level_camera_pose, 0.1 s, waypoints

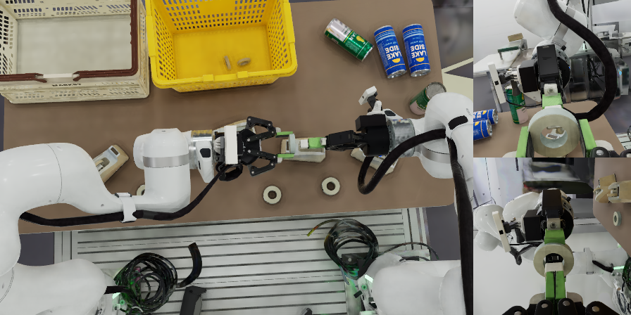R 171 1202 235, -100 0 -6, 0 100 0, 3. L 111 1203 233, 100 0 6, 6 1 -100, 43. Camera 1420, -1 99 17, 100 1 0
R543800309400500494500600500003 L528801308600500506506501400043

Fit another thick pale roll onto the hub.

R539800309400500494500600499000 L528801308600500506506500400004
